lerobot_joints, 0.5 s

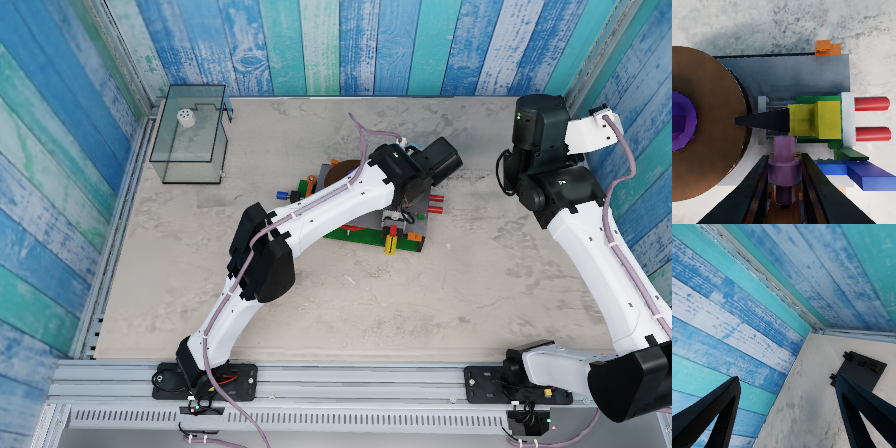R joints 16 70 71 -25 50 63, 365 -333 358, 78 -57 -26, -57 -47 -68, 68. L joints -56 129 126 -68 -23 -41, 341 -77 155, 49 -4 -87, -16 -99 -4, 21. Camera -177 29 949, 49 2 -87, 2 -100 -2
{"right_j1.pos": 15.8, "right_j2.pos": 70.2, "right_j3.pos": 71.5, "right_j4.pos": -24.8, "right_j5.pos": 49.7, "right_j6.pos": 62.9, "right_grip.pos": 75, "left_j1.pos": -55.8, "left_j2.pos": 128.6, "left_j3.pos": 125.6, "left_j4.pos": -67.6, "left_j5.pos": -22.6, "left_j6.pos": -40.6, "left_grip.pos": 24}

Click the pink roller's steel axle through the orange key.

{"right_j1.pos": 15.8, "right_j2.pos": 70.2, "right_j3.pos": 71.5, "right_j4.pos": -24.8, "right_j5.pos": 49.7, "right_j6.pos": 62.9, "right_grip.pos": 75, "left_j1.pos": -56.7, "left_j2.pos": 128.2, "left_j3.pos": 124.8, "left_j4.pos": -70.3, "left_j5.pos": -21.2, "left_j6.pos": -41.3, "left_grip.pos": 0}
